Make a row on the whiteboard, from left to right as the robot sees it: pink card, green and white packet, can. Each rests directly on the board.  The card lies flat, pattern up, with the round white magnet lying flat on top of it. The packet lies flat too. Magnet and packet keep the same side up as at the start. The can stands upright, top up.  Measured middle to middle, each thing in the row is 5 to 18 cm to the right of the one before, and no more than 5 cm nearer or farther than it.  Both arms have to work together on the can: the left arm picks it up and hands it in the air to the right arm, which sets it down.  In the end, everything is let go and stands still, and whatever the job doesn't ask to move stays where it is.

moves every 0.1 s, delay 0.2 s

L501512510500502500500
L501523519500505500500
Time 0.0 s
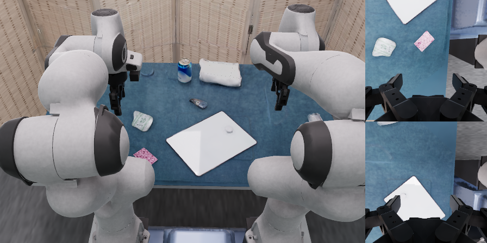C547 R574701459499600502495502400085e571618340 L445705458500600496499496400085e446616344

L502540533501508500500
L502546540501509500500
L502549544501510500500
L502549544501510500500
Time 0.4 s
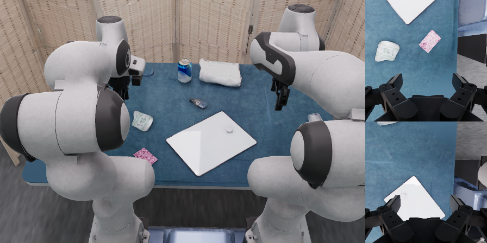C547 R574701459499600502495502400085e571618340 L446717467500600497491497401085e446612357

L501548544501510500500
L501548543501510500500
L502548545501510500500
L503549544501510499500
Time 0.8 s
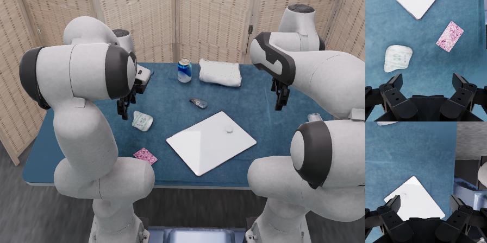C547 R574701459499600502495502400085e571618340 L447738484499600498475498403085e446610387

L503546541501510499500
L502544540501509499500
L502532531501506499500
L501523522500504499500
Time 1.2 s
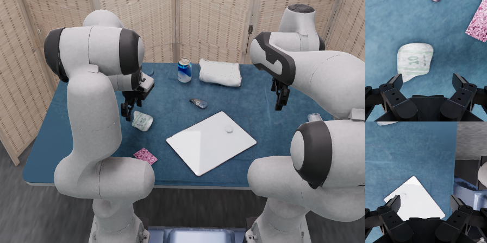C547 R574701459499600502495502400085e571618340 L448759501499600499461499408085e448618414

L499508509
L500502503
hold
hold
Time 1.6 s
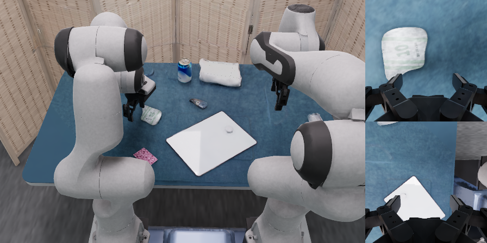C547 R574701459499600502495502400085e571618340 L448767509500600500456500410085e448625425

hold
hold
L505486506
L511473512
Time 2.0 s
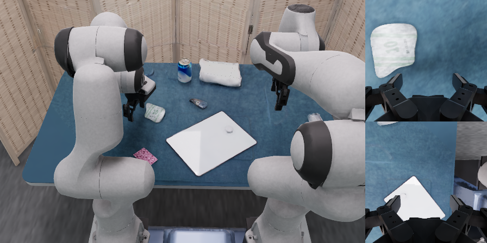C547 R574701459499600502495502400085e571618340 L448767509500600500456500410085e448624424

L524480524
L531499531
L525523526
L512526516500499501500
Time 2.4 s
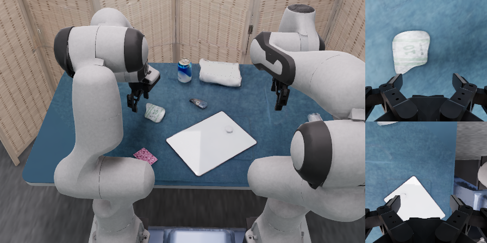C547 R574701459499600502495502400085e571618340 L455759516501600500456500410085e449624423

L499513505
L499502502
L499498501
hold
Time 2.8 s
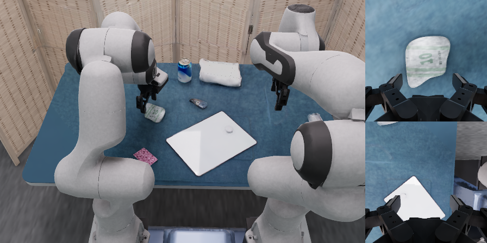C547 R574701459499600502495502400085e571618340 L461767521501600500456500410085e452630431

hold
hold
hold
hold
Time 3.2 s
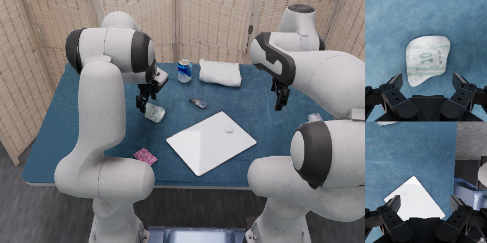C547 R574701459499600502495502400085e571618340 L460766521500600500456500410085e452630431

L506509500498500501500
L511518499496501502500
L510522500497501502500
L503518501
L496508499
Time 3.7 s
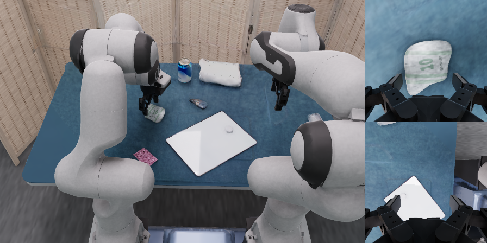C547 R574701459499600502495502400085e571618340 L463771520498600496456496410085e453632433

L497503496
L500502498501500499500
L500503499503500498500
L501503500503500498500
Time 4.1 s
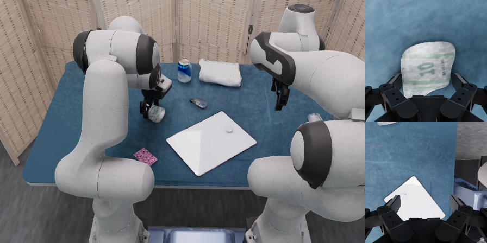C547 R574701459499600502495502400085e571618340 L463775520498600496456496410085e454635436

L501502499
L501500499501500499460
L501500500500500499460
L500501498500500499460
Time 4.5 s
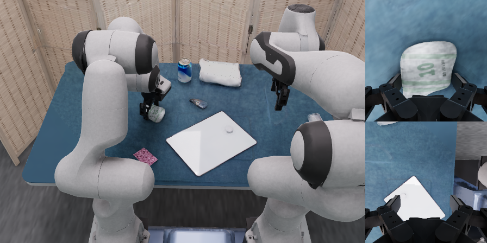C547 R574701459499600502495502400085e571618340 L463776520499600500456499410083e454634436

L500504498500500499460
L500489499500500499460
L500475499500500500460
L501466499
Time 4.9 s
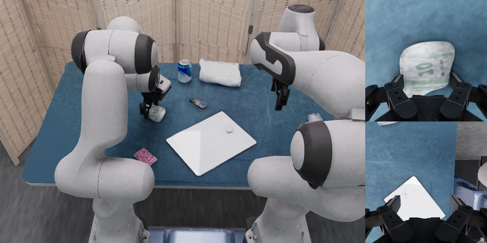C547 R574701459499600502495502400085e571618340 L463775520500600500456500410074e453633434

L501468499
L500487499
L499498500
hold
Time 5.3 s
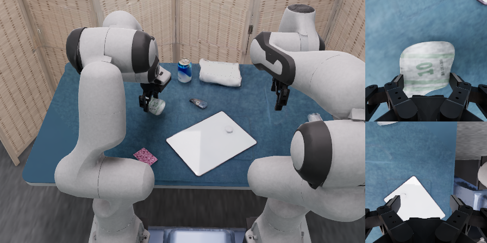C547 R574701459499600502495502400085e571618340 L463764520500600500456500410074e453629429

hold
L500498501
hold
hold
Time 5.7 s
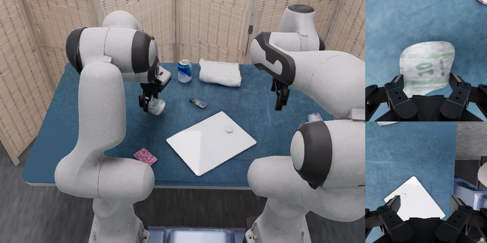C547 R574701459499600502495502400085e571618340 L463764520500600500456500410074e453628429

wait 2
L512495492500503500490
L524491485500507500490
L542487473500510499490
L549487468500512500490
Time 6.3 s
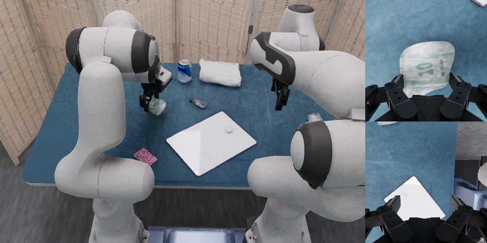C547 R574701459499600502495502400085e571618340 L466763518500600500453500412074e453627427

L552491465500513500490
L553494467500513500490
L552499467500513500490
L552502467500513500490
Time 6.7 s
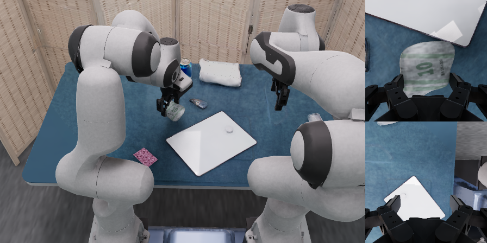C547 R574701459499600502495502400085e571618340 L487758505500600500437500422074e458622419

L553506466500513500490
L552508467500513500490
L547516471501512500490
L545524473500511499490
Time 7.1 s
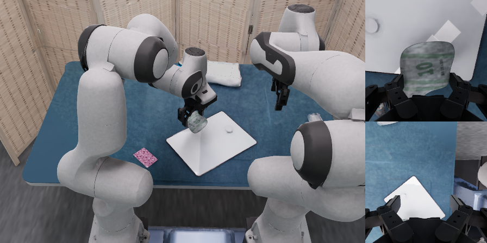C547 R574701459499600502495502400085e571618340 L510759490499600499422499437074e463621415

L526531485500506499490
L511532496
L499522504
L501513502
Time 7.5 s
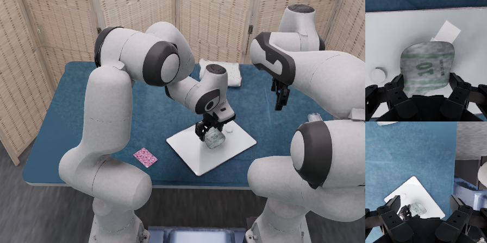C547 R574701459499600502495502400085e571618340 L525769479500600499415500447074e470625418

L503503501500500500514
L501501502500500500511
L500501501500500501511
L501501501500501500506
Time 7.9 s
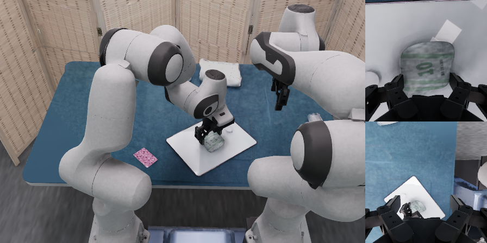C547 R574701459499600502495502400085e571618340 L525774480500600500415500447079e472627422

hold
hold
hold
hold
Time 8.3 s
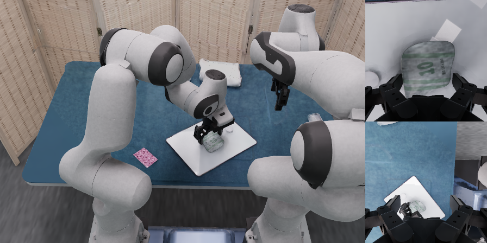C547 R574701459499600502495502400085e571618340 L525774480500600500415500447085e472628422

hold
hold
L499486499
L498471499
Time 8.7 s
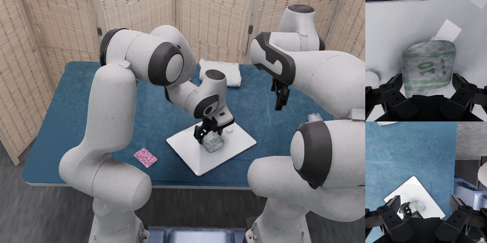C547 R574701459499600502495502400085e571618340 L525774480500600500415500448085e471627421

L474466491500497501500
L452473484500495501500
L438488479500495500491
L440491481500496499491
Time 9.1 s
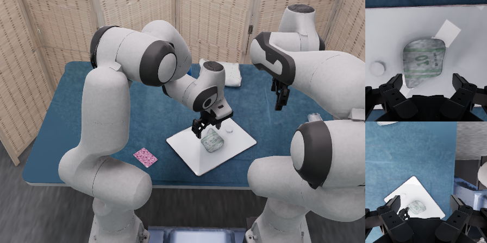C547 R574701459499600502495502400085e571618340 L519764479500600500416500445085e467621414

L442494480500496500494
L440496480500495500500
L439502480501495500500
L440506480501495499500
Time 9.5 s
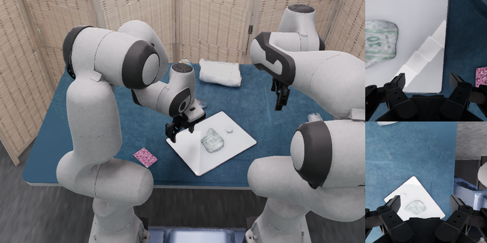C547 R574701459499600502495502400085e571618340 L493761471500600499421499439076e457614402

L444510481500495500500
L447512483500496500500
L462510489501497500500
L473509491
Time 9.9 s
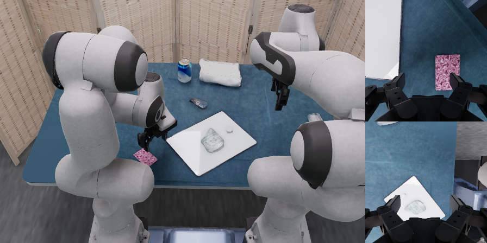C547 R574701459499600502495502400085e571618340 L468764463500600499426499433076e451612396

L490504496
L497502499
hold
hold
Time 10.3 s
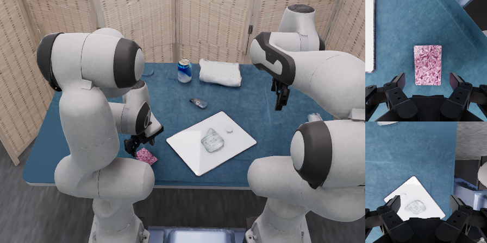C547 R574701459499600502495502400085e571618340 L459767460500600500427500431076e449612396

hold
R495512506500499500500 L503510495
R490523512500498500500 L506520490499499500500
R482541521500496500500 L506521492
R479547525500496500500 L502515499
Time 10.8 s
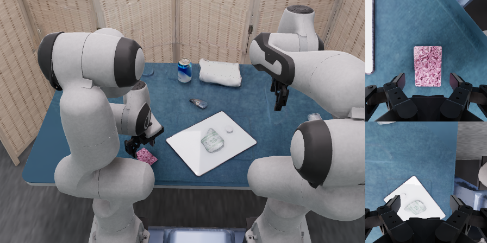C547 R573704460500600502496502400085e571617342 L459769459500600500427500431076e450612398

R477551527500496500473 L499504503501500500460
R478551528499496500473 L499502501501500500460
R477550528499495500476 L500500500500500500460
R477550529500495500486 L500500499500500500460
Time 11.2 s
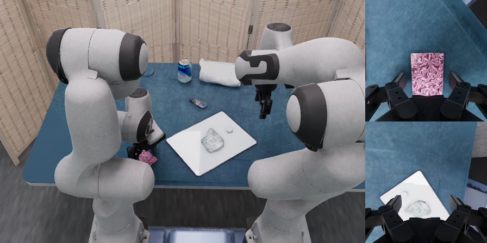C547 R565724470500600501503501400077e571611361 L460774458500600500428500431068e451615406

R500500500500500500495 L500500500500500500460
R500500500500500500500 L500500500500500500460
R500494499 L500500500500500500460
R491517506 L500500500500500500460
